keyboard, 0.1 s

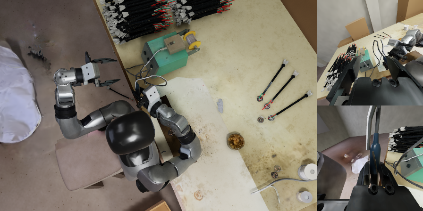R -90 961 359, -71 20 67, 70 18 69, 18. L -147 821 377, 92 29 27, 17 32 -93, 59. Camera 1153, 0 96 29, 100 0 0

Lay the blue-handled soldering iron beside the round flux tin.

R> d22 r2 s13 k1 e1 l4 x18
